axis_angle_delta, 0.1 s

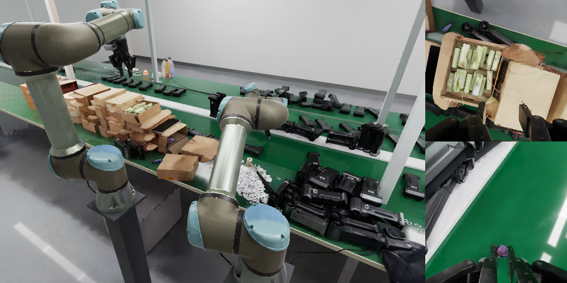R 849 -28 23, 21 -37 -91, -87 -50 0, 13. L 410 609 392, 8 1 -100, -26 97 -1, 44. Camera -440 -410 710, 75 45 -49, 51 -86 0

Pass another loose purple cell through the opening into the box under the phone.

right position: 0.0 0.0 0.3; gripper: 0.0
left position: 0.0 0.0 0.0; gripper: 4.4
